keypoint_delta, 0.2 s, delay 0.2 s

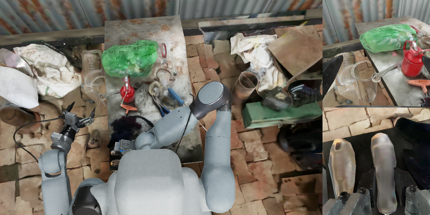R -204 1253 207, -49 87 3, 5 -1 100, 24. L -353 1047 398, 25 27 93, 96 2 -27, 101. Camera 1276, 0 94 34, 100 0 0

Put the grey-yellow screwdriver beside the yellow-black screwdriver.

R501509498500499524498500475
